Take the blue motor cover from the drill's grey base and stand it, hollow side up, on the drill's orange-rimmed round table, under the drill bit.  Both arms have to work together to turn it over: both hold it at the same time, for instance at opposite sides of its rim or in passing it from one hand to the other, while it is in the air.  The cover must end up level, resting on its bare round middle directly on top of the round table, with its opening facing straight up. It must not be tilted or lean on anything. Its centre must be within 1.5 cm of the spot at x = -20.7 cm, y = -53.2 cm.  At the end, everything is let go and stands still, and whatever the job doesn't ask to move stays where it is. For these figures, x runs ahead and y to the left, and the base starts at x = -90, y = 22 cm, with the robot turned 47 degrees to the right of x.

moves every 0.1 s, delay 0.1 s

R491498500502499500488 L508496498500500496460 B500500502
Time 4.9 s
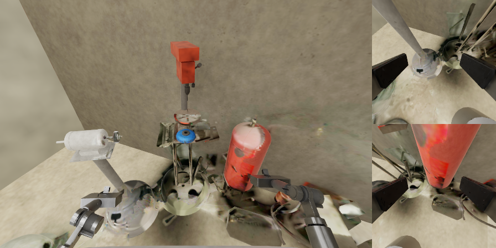C536 R607703393497567574600504500094e613662256 L393716374496568573600502504094e392664236 E500536

R483496499503498500488 L515491498501500493460
R468493499506496501500 L526484496501500488479
R457491498508495501500 L536478494501500483500
R448490497510494501500 L544474493502500480500
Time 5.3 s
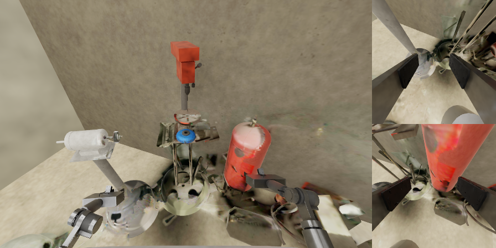C536 R597700393493562578600505505082e610662253 L402711372506568574599488503054e392664235 E500536

R442487498511493502500 L549472491502500477500
R442487498511494502500 L549472491501500477500
R440487497511493501500 L550471491501500477500
R440488497511493501500 L549472491502500477500
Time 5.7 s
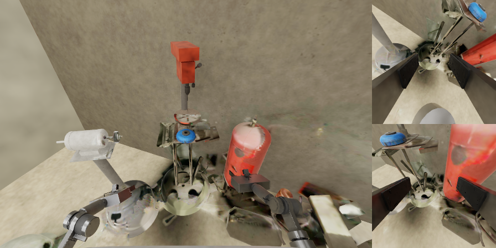C536 R572693393483548586599505516082e602664247 L424699368528560575589455502054e395664231 E500536

R441487498511493502500 L549472491502500477500
R441487497510493502500 L549472491501500477500
R442486498511493501500 L549471491501501477500e509500491
R441486498511493501500 L549471491501501477500e508500490
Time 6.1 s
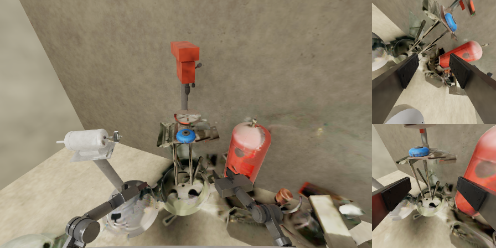C536 R547688391473533590596504527082e597664245 L446686364547545576568427501054e401665226 E500536

R440486498511493502500 L549471491501500477500
R449488498510494502500 L542475492501500480500
R456489498509495501500 L536479493501500483500
R469492499506497501500 L526485495501500488500
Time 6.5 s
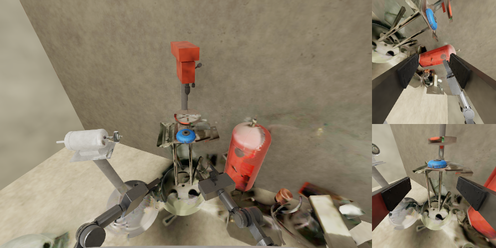C536 R523683391464518591593501537082e592664249 L465674361559526576542409498054e406664222 E500536

R479495499504498501500 L517490497500500492500e495500499
R490498499 L507495500500499496500e493500501
hold
hold
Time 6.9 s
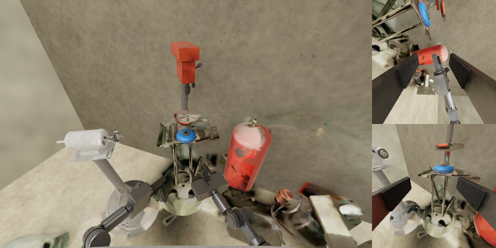C536 R516681390461513591592500539082e589663251 L472670359561519577532405498054e406664221 E500536

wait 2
B505501500
B510501500
B515501500
B518502500
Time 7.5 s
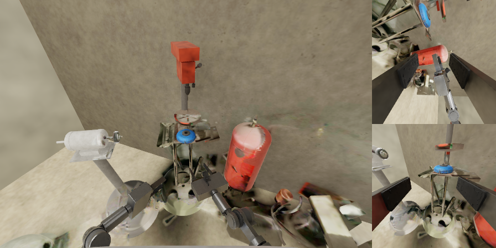C536 R516681391461513591592500539082e589663252 L472670360561519577532405498054e406664222 E500536

B519502500
B519503500
B519503500
B519503500
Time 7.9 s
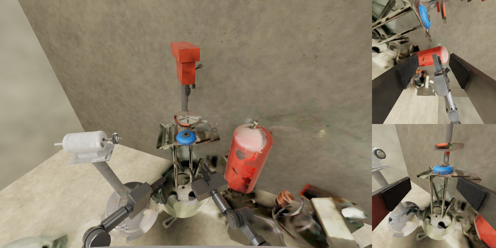C536 R513679392463513592593500537082e583661251 L468668362563519576532405497054e400662225 E500536

B519503500
B519503500
B519503500
B519503500
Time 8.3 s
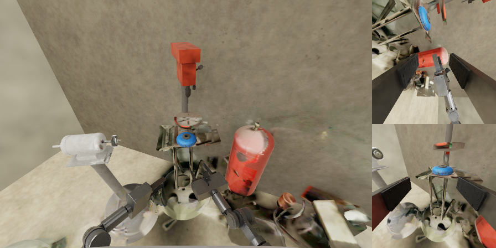C535 R514677392462513591592500539082e587659253 L470666362561519577532405498054e404661224 E500536

B519503500
B519503500
B519503500
B519503500
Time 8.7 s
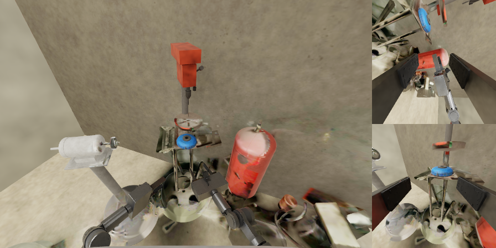C536 R515677392463513592593500538082e587659252 L471667362562519576532405497054e403661225 E500536

B519503500
B519503500
B519503500
B519503500
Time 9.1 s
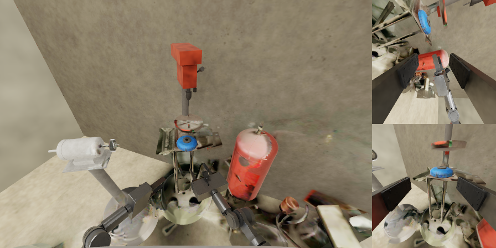C536 R511679391462513592592500538082e583661250 L466668360562519576532405497054e399662223 E500536

B519502500
B519502500
B519503500
B519503500
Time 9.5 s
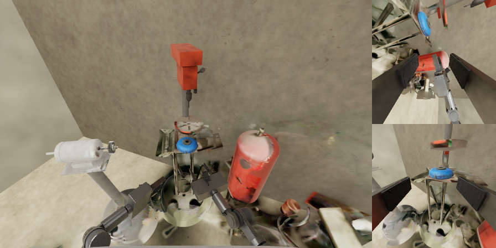C535 R514679393462513592593500538082e585661253 L469668363562519576532405497054e402662226 E500536

B519503500
B519503500
B519503500
B519503500
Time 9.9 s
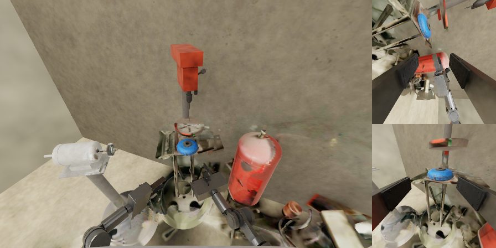C535 R516677392462513592592500538082e588660252 L472667362562519576532405497054e405661224 E500536

B519503500
B519503500
B519503500
B519503500
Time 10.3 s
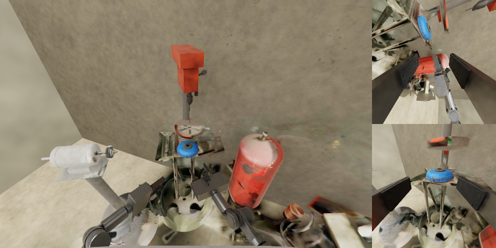C536 R513677390462513591592500539082e586660250 L469667359562519577532405498054e403661221 E500536

B519503500
B519503500
B519503500
B519503500
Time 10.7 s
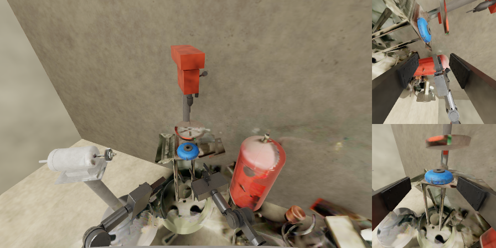C535 R509677392462513592592500538082e581659252 L464666361562519576532405497054e397660224 E500536

B519503500
B519503500
B519503500
B519502500
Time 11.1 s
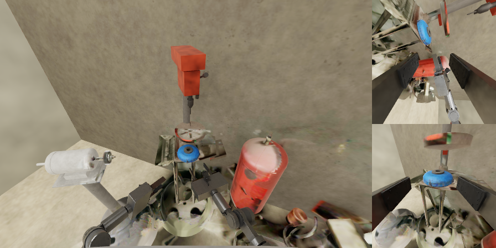C536 R514680391463513592593500537082e584662250 L469669361563519575532405497054e400664224 E500536

B519502500
B519502500
B519503500
B519503500
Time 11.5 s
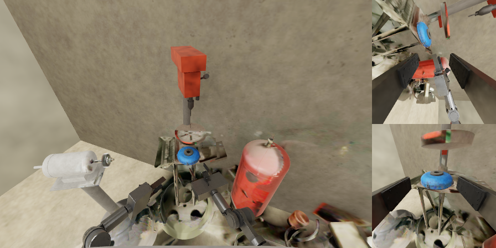C536 R516680390463513592593500538082e588662250 L472669360562519576532405497054e404664223 E500536

B519503500
B519503500
B519503500
B519503500
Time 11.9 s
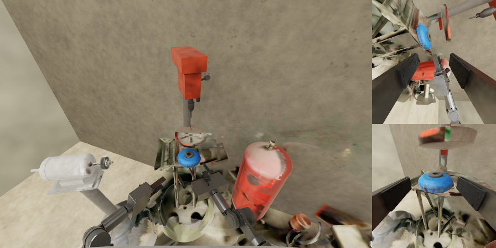C535 R513679390463513592593500538082e585661250 L469668359562519576532405497054e401662222 E500536

B519503500
B519503500
B519503500
B519503500
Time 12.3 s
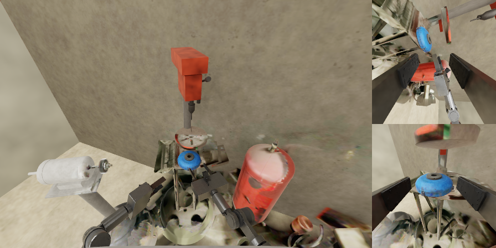C535 R518679389463513592593500537082e589661249 L473668359563519575532405497054e405663223 E500536

B520503500
B515502500
B510502500
hold
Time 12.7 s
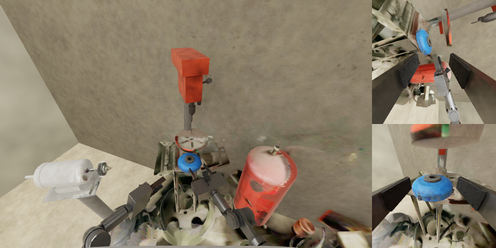C535 R515677395462513591592500539082e588659255 L471666364562519576532405498054e405661226 E500536

hold
hold
hold
R497500506
R493501512
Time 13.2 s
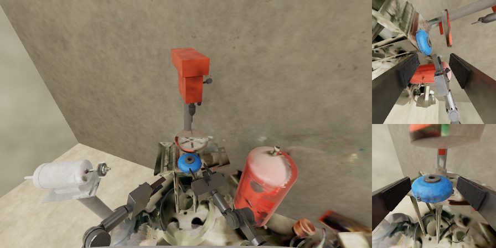C535 R510676392463513592593500538082e581657253 L466665362562519576532405497054e398659225 E500536

R488501521
R485501528
R484502530
R484500531
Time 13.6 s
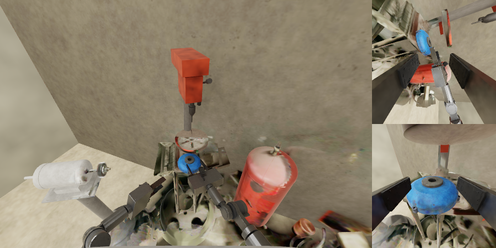C535 R505677402463514592593500537082e577655262 L465665362562519576532405497054e398659225 E500536

R486502527
R489503522500499500500
R492505516
R495505511
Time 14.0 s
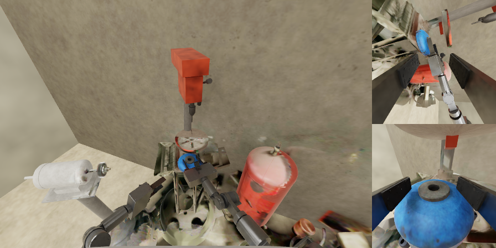C535 R500679412462514592592500538082e573650274 L465665362562519576532405497054e398659225 E500536

R497505506
R498504503
R499502501
hold
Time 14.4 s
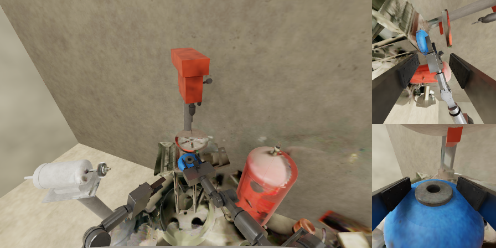C535 R499681415462513592592500538082e572648278 L466665362562519576532405497054e398659225 E500536

hold
hold
R500500500500500500460
R500500500500500500460
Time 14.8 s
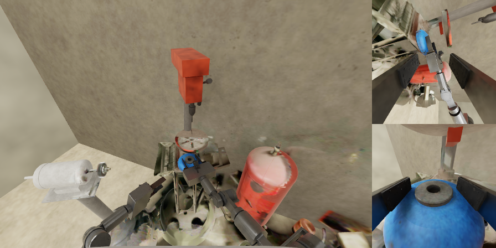C535 R499681415462513592592500538072e572647279 L466665362562519576532405497054e398659225 E500536

R500500500499500500460
R500500500500500500460
R500501500500500500460
R500500500500500500460
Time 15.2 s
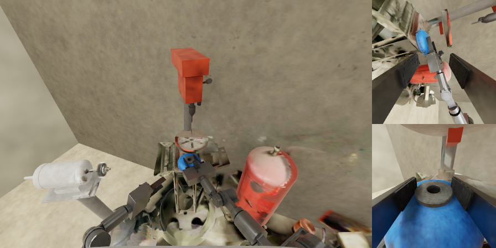C535 R499681415462513592592500538060e572648278 L466665362562519576532405497054e398659225 E500536

R500490499 L501499500
R501479497 L502499500
R503484491499501503490 L503498500500500499500
R504489486499502507490 L504497500e497500502
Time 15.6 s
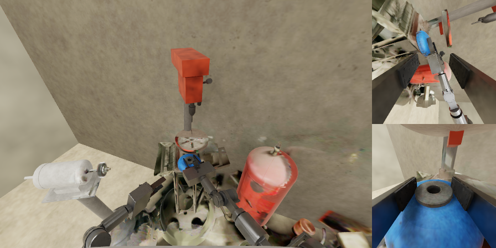C535 R499679412462515591592500539060e572649275 L466665362562519576532405497054e398659225 E500536

R506491479498502511490 L505496501500500499500e499500502
R508489473497503515490 L506495502500499499500
R510490470496504518490 L508494501500499498500
R511492467495505521490 L509493501e504500502
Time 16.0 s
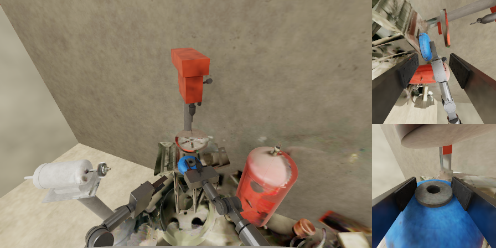C535 R501674403463512592592518535060e573653263 L468663362562518576530405498054e400659225 E500536

R511493466495505523490 L511491502500499498500e506500503
R511494469495505524490 L512490503500499497500
R511494472495505524490 L512490502500499497500
R510495473495505524490 L512490502500499497500
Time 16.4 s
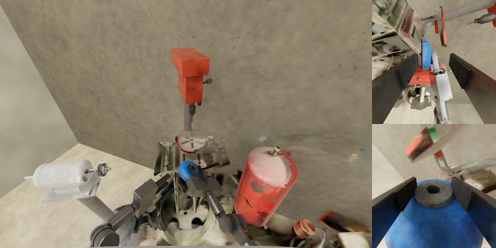C535 R505671389467507594582551525060e574657248 L473659363562515577526404498054e404659225 E500536

R509495474495505525490 L512490502500499497500
R509494477495505524490 L512490502500499498500
R507493480495505524490 L512490502500498498500e507500503
R506493482495506524490 L512490503500498497500e503500504
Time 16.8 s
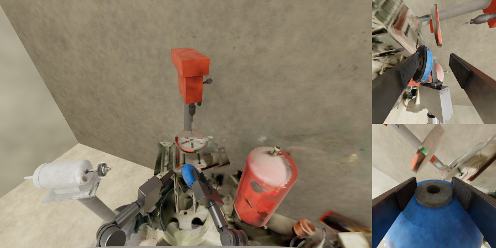C535 R510670379473503596560579514060e574658236 L478654364561513578522403499054e411658226 E500536

R506492486495506524490 L512491502500499498500
R505492488495505525490 L512490502500499497500
R504491491496504522490 L511491502
R503491493496504519490 L509493502500499498500e502500504
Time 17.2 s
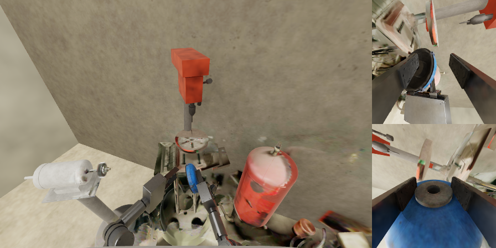C535 R512667373479502598529596504060e570657229 L483650365560511579519402499054e415658226 E500536

R501492495497503515490 L506495501e496501504
R500494498498503511490 L504498500
R501496500499502506490 L502499501
R500497500e502501501
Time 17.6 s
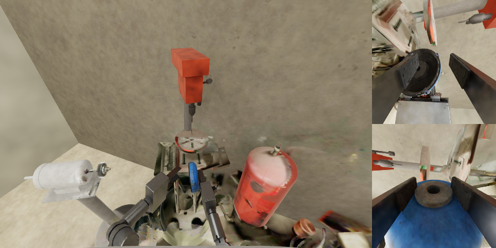C535 R512664372483503599511599499060e567656226 L485649365559510580517401500054e416658227 E500536

hold
hold
hold
hold
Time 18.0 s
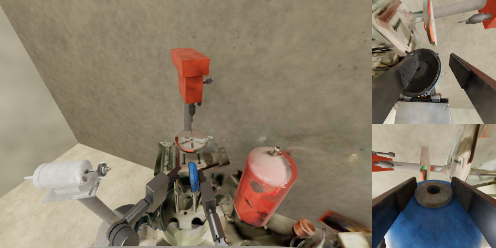C535 R512664371484503599510599499060e567656226 L485649365559510580517401499054e416658227 E500536

L507499503
L514499506499500499500
L522498509
L529498512e519496514
L526497511e513497514
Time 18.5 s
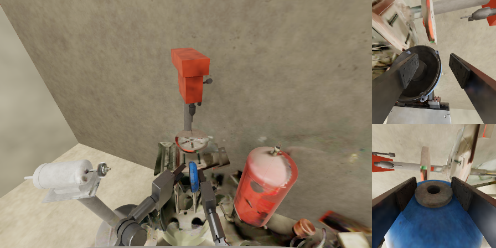C535 R512664371484503599509600499060e567656226 L493649368559510580516401501054e422656230 E500536

L521497510
L513499506500499500486
L508499504500499500486
L504499502500500500460e494502506
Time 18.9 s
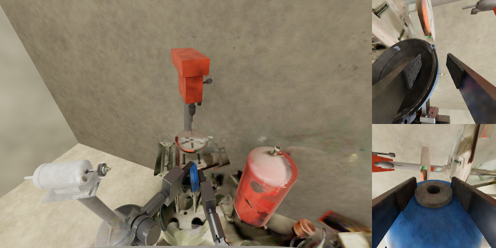C535 R512664372484503599509600499060e567656226 L501648372559510580516401500042e428655234 E500536

L501499500500500500460e490504505
L500500500500500500479
L500500500499500499488
L500500500500500500488
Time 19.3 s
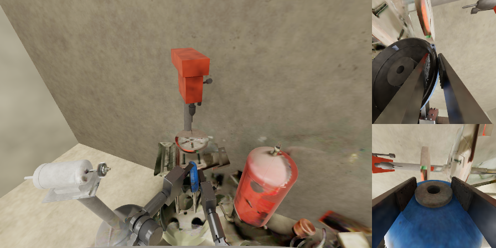C535 R512664371484503599507600499060e567656226 L501648372559510580517401500013e427656235 E500536

L500500500500500500488
hold
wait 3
R500500500500500499524
R500500500500500500524
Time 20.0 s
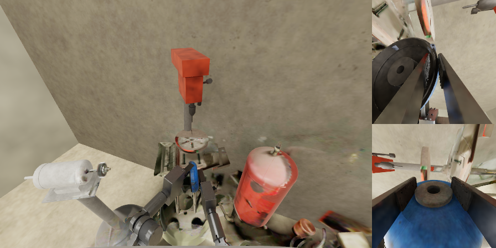C535 R512664371484502599509600499063e567656226 L501648372559510580516401501012e427656235 E500536

R500500500500500501518
hold
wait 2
R507501499 L500495499501501502490
R515500499 L501490499503503505490
